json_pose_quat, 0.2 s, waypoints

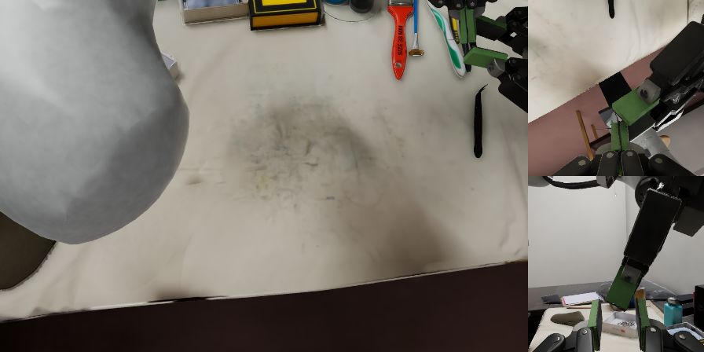R 409 -252 243, 15 95 27, 99 -16 0, 35. L 415 -236 258, -49 -26 -83, -16 -91 37, 0. Camera -10 -3 841, 39 -2 -92, 0 -100 2
{"right": {"position": [0.409, -0.252, 0.243], "rotation": [0.517, -0.459, -0.391, -0.607], "gripper": 0.035}, "left": {"position": [0.415, -0.236, 0.258], "rotation": [0.166, 0.949, -0.125, -0.237], "gripper": 0.000}}

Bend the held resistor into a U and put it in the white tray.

{"right": {"position": [0.414, -0.240, 0.238], "rotation": [0.513, -0.459, -0.388, -0.613]}, "left": {"rotation": [0.166, 0.949, -0.124, -0.238]}}
